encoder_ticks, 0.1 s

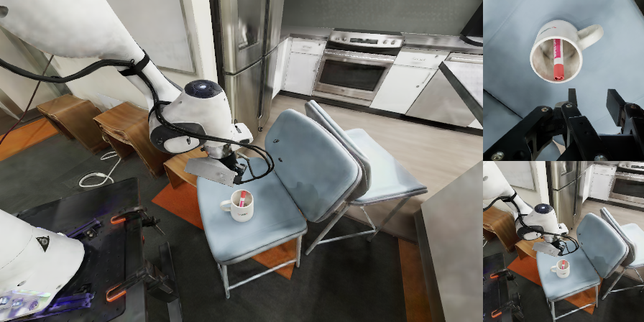R joints -3 18 7 -140 13 167 -51, 518 51 220, 14 11 -98, -66 76 -1, 38. Camera 390 -323 695, 30 64 -71, 90 -44 -1
2019,2253,2133,451,2197,3949,1473,38

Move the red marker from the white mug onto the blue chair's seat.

1959,2341,2174,521,2210,3964,1384,38
